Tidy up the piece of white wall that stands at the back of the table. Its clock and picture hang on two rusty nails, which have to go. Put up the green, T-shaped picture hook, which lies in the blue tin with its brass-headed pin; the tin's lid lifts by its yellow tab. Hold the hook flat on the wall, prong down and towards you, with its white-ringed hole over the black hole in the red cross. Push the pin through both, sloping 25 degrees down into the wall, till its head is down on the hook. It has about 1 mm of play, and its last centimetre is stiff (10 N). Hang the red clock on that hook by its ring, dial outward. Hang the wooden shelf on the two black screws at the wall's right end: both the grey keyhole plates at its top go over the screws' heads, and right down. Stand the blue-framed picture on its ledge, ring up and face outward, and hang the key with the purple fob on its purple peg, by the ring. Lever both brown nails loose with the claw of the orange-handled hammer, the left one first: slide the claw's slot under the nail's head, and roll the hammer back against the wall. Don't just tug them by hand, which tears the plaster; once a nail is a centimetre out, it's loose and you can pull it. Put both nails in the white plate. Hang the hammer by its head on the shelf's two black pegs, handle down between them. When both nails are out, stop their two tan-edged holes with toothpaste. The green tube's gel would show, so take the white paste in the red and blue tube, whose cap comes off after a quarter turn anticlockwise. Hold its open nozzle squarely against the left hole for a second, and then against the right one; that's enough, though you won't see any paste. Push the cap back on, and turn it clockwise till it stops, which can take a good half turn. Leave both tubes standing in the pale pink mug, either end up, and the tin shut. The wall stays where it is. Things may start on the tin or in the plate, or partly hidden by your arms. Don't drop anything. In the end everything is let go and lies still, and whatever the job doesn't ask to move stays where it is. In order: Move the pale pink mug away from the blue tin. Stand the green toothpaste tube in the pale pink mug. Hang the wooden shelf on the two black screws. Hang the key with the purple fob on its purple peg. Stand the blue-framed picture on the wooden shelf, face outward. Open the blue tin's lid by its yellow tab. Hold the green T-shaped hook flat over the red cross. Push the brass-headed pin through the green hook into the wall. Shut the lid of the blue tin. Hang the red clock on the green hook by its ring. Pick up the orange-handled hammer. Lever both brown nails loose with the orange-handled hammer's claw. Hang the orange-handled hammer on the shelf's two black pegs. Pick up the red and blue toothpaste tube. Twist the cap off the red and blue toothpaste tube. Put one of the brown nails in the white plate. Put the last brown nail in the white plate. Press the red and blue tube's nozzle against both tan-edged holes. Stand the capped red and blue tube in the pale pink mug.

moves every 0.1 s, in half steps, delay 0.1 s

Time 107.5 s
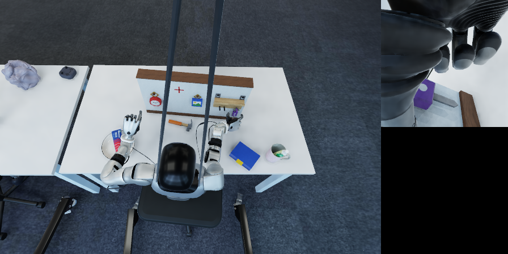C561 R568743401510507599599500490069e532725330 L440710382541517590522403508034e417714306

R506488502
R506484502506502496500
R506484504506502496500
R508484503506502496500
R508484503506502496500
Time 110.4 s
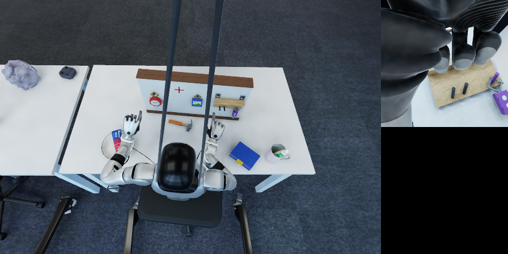C561 R529726381455536582533422553072e550732306 L440710382541517590522403508034e417714306

R437488493507470463500
R439490495509470463500
R447494494509472461500
R450496496509472461500
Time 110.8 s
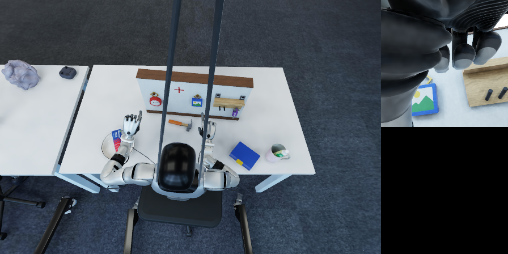C561 R518725380448544573506417555072e553730309 L440710382541517590522403508034e417714306

R454496498511472461500
R458498499511474459500
R462498501513476459500
R466498505513478459500
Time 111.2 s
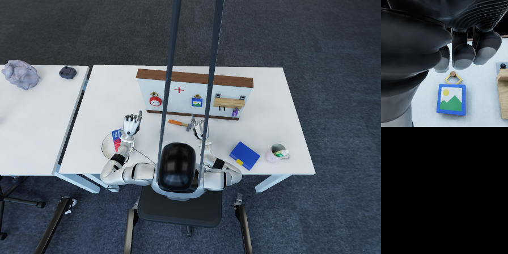C561 R509726379447553566478416550072e555726313 L440710382541517590522403508034e417714306

R470500506515478459500
R477500510515480459500
R481500511515480459500
R487500515517482457500
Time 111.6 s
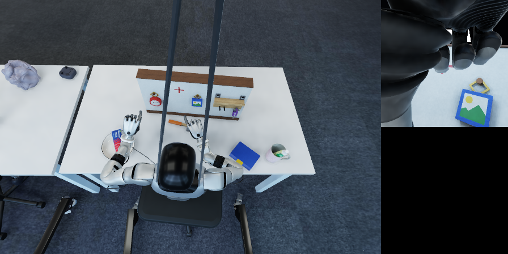C561 R504727380451560563456420542072e556723317 L440710382541517590522403508034e417714306

R491500519519484456500
R498498522519486456500
R502496524519488456500
R508496527521490456500
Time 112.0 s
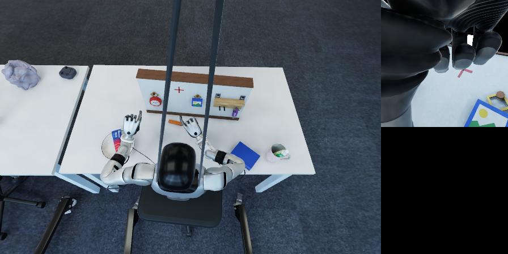C561 R501728382461566564431433528072e557718321 L440710382541517590522403508034e417714306

R510494531521490458500
R517490537523492458500
R519488539523494458500
R525486540523496456500
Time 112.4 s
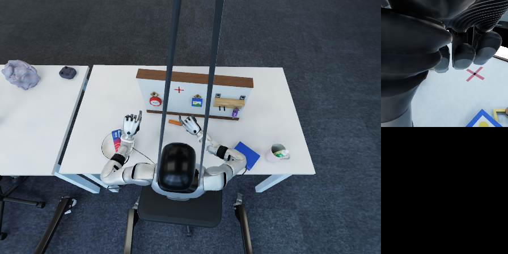C561 R502728387473567569415450516072e558713325 L440710382541517590522403508034e417714306

R527482544523496456500
R534478548525498458500
R536476549525500458500
R540474549525502460500
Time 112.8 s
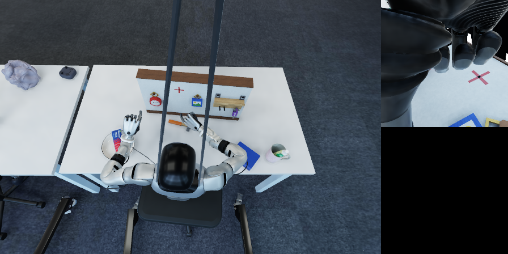C561 R505727393487563576405471508072e558708328 L440710382541517590522403508034e417714306

R540472545521504464500
R535474539518504473500e499468514
R533474534516504479500e499470512
R528476530513506485500
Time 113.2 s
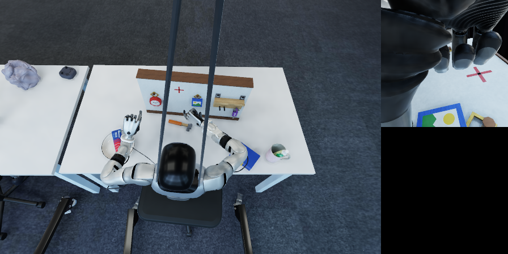C561 R509725398498557582401490505072e557704331 L440710382541517590522403508034e417714306

R528478528511506489500
R524474526511506491500
R522472524511504491500
R518472523511504491500
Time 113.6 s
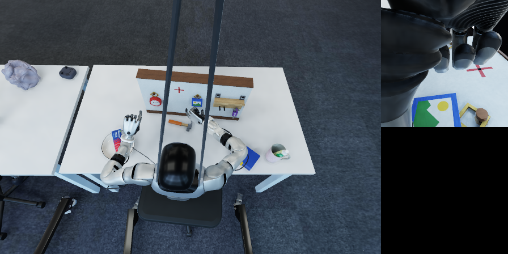C561 R512725401503554584400496506072e557702332 L440710382541517590522403508034e417714306

R518472525511504491500
R515476519510504493500
R513476515508502497500e498484506
R511478511506502500500e500486504
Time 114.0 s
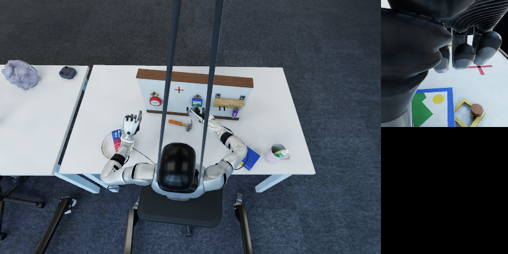C561 R512724402505551586400501505072e556701333 L440710382541517590522403508034e417714306

R513478513504504502500
R513478513504506504500
R513476513506506504500
R513476513506504504500
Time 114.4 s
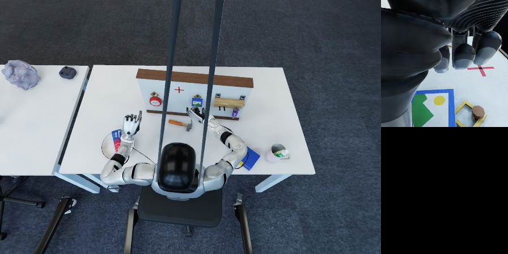C561 R512724402505551586400501505072e556700333 L440710382541517590522403508034e417714306

R511476511506504502500
R511478511504504502500
R511478511504504502500
R511476511504504502500
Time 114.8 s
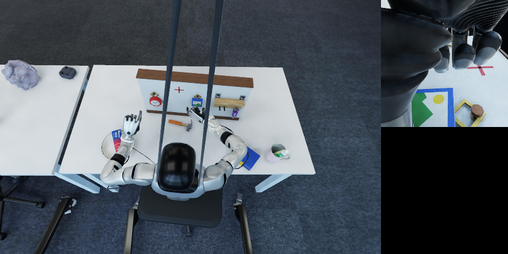C561 R513724403505551586400501505072e556700333 L440710382541517590522403508034e417714306

R511476511504504502500
R511476511506504504500
R511476511506504504500
R511476511506504504500
R511478511504504502500
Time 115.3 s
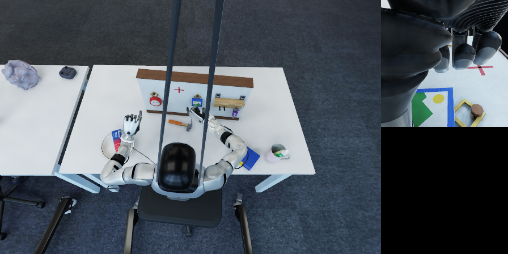C561 R513724403505551586400501506072e556700333 L440710382541517590522403508034e417714306

R511478511504504502500
R511478511504504502500
R511476511506504504500
R511476511506504504500
R509478509504504504500
R509482509
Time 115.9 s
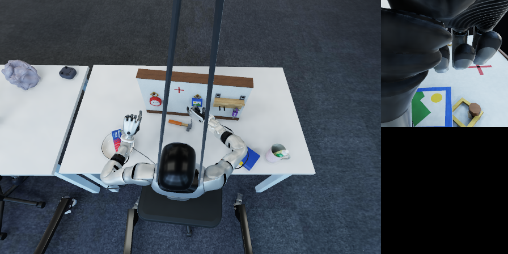C561 R513723403505551586400500506072e556700333 L440710382541517590522403508034e417714306

R507482508
R509482509
R507482508
R507482510
R507482508
R507482508
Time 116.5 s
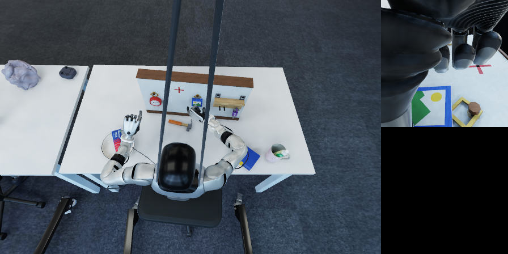C561 R513723403505551586400500506072e556700333 L440710382541517590522403508034e417714306

R507482508
R507482510
R507482510
R507482508
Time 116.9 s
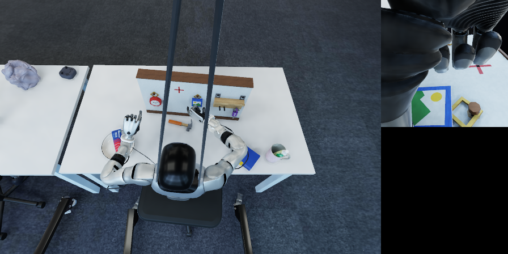C561 R513723403505551586400500506072e556700333 L440710382541517590522403508034e417714306

R507482508
R507482508
R507482510
R508482519
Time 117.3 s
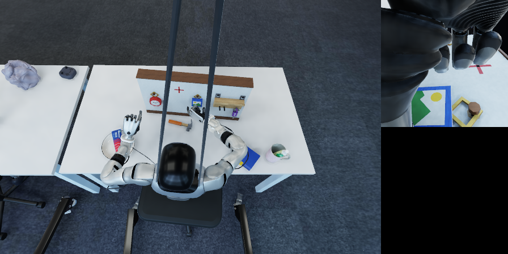C561 R513723403505551586400500506072e556700333 L440710382541517590522403508034e417714306

R508482527
R508482531504504502500
R510482529504504502500
R510482525504504502500
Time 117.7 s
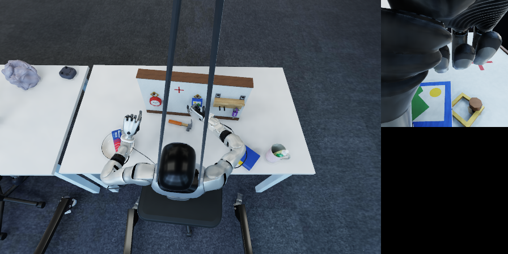C561 R513724406506551586400501506072e554701335 L440710382541517590522403508034e417714306

R510482525504502504500
R510480525504502504500
R510480525504504504500
R509482519504504502500
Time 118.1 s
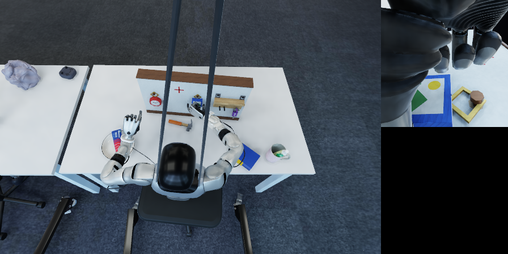C561 R513723409505550586400500506072e552702336 L440710382541517590522403508034e417714306

R509482513
R509482509
R507482510
R507482510
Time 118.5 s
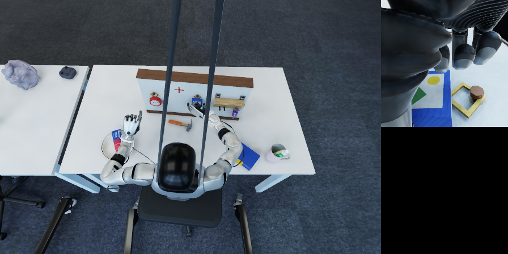C561 R514724410506550586400501506072e551702336 L440710382541517590522403508034e417714306

R507482508
R505482508
R505482508
R507482508
R505482508
R505482508
R507482508
R505482508
R507482508
R507482508
R505482508
R507482508
R507482508
R507482508
R507482508
R507482508
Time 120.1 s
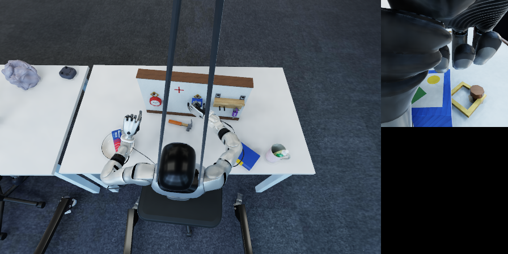C561 R514723410506550587400500507072e551702336 L440710382541517590522403508035e417714306

R506486506
R504492504
R502496502
R502496502
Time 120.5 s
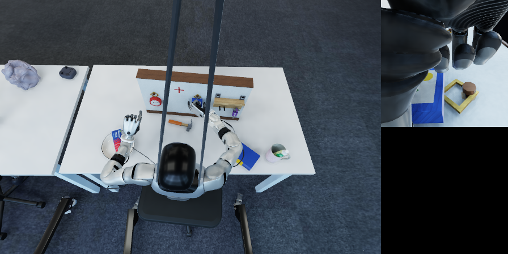C561 R514722411506549587400499507072e551701336 L440710382541517590522403508035e417714306

hold
R502496502500500500460
R502498502500500500460
R502498502500502500460
R500498500500502502460
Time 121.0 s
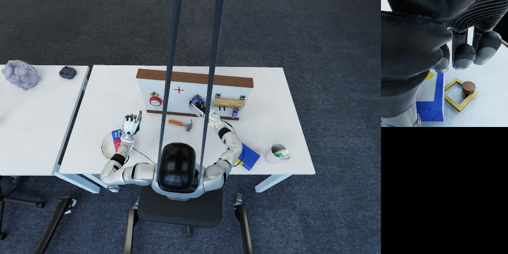C561 R514722411506549587400500507056e551701336 L440710382541517590522403508035e417714306

R500496500500500502460
hold
hold
hold
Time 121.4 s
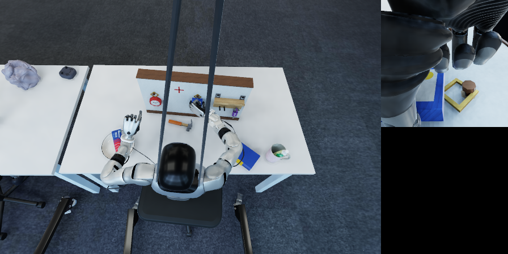C561 R515721411506550587400499507056e552701336 L440710382541517590522403508035e417714306

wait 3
R500490500
R500480498
R498482498
R496490498
R496498498
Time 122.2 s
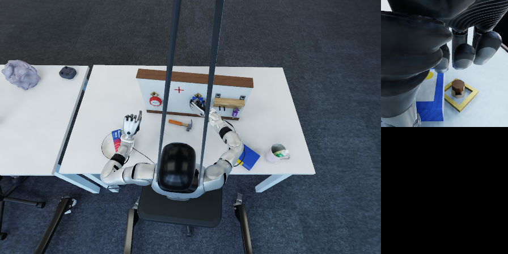C561 R515719411506549587400499508056e552700336 L440710382541517590522403508035e417714306

hold
hold
hold
R498500494
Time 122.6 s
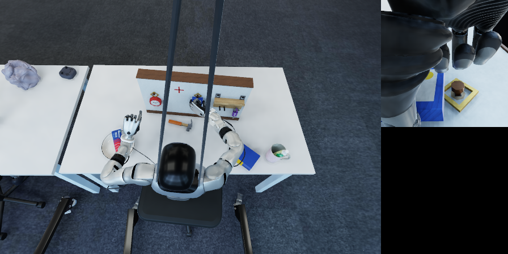C561 R515719410506549587400499507056e553700336 L440710382541517590522403508035e417714306

R497500488
R497500482
R494502478
R495502466
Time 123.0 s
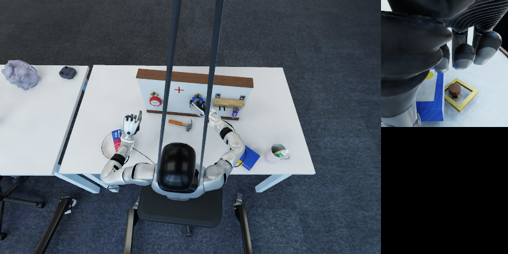C561 R515718408506549587400498508056e555699334 L440710382541517590522403508035e417714306

R495502456
R504482444500498498490
R507464433500498496490
R527436432500498494490
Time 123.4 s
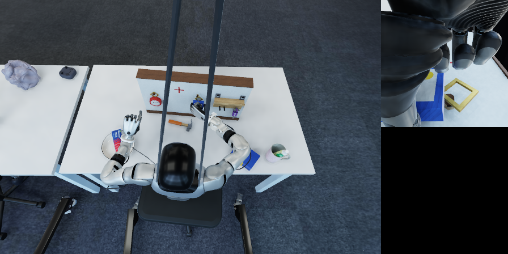C561 R518714401509549587401500510056e561694329 L440710382541517590522403508035e417714306

R533422431497496492490
R552418440496496494490
R558420445494496496490
R563440463494496498490
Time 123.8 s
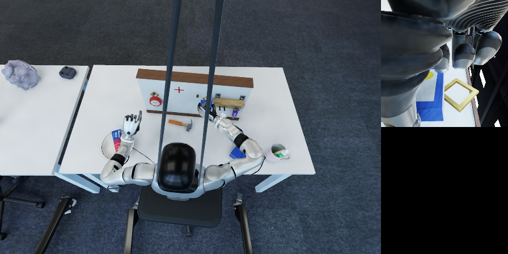C561 R528698390512547587401504511056e568684317 L440710382541517590522403508035e417714306

R565458479494496500490
R564472491494496500490
R577484510
R580496522496500502490
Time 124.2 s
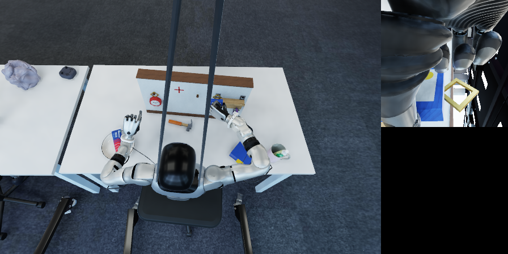C561 R539691388509549586400505508056e570680310 L440710382541517590522403508035e417714306

R579506530
R556510520
R544520521496502504490
R536524521
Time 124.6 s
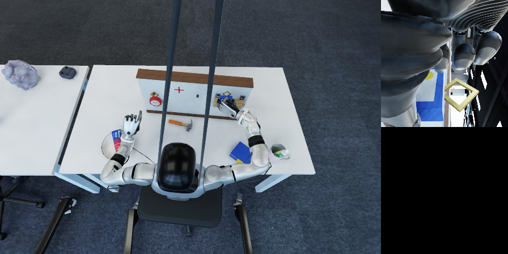C561 R548691391508550586400504507056e570681312 L440710382541517590522403508035e417714306

R536526525
R534520522
R527518518500502502490
R523516514
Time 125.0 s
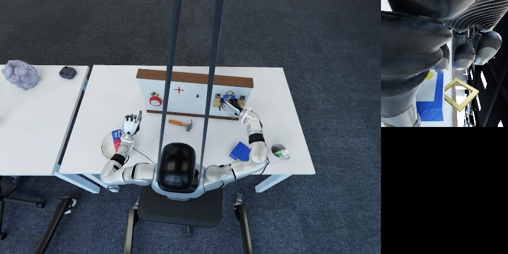C561 R552694395507550586400502507056e569683315 L440710382541517590522403508035e417714306

R521516512
R521514510498502502490
R519516511
R519516511
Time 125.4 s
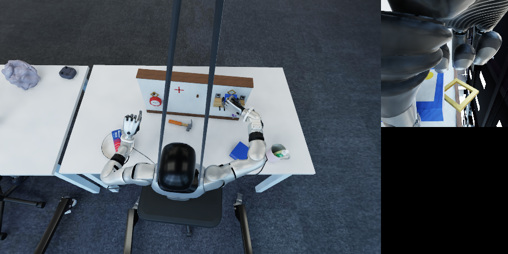C561 R554695397507550586400502507056e568684318 L440710382541517590522403508035e417714306

R515514507
R512510503
R508510501
R506510502
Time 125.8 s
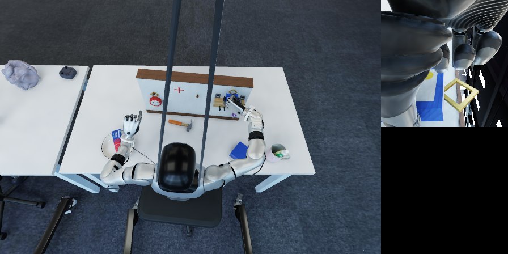C561 R556695398507550586400501507056e568685319 L440710382541517590522403508035e417714306

R504510500
R504510500
R504510500
R504510500
R504510500
R504510500
R504510500
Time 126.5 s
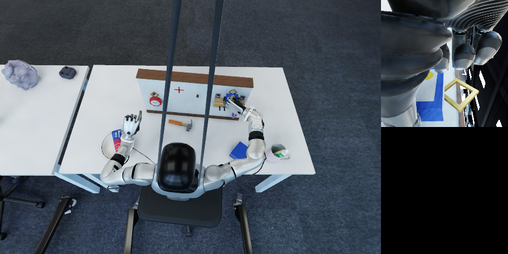C561 R556695398507550586400501507056e568685319 L440710382541517590522403508035e417714306

R504508500
R502506500
R502506500
R502506500
R502506500
R502506500
R502506500
R502506500
R502506500
R502506500
R502506500
R502506500
R502506500
R502504500
hold
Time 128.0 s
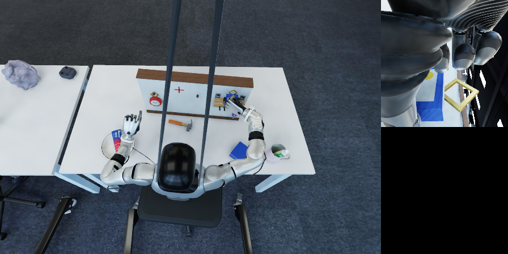C561 R556696398507551586400501507056e568685320 L440710382541517590522403508035e417714306

hold
R503506514
R504510528
R506508524
R512506521
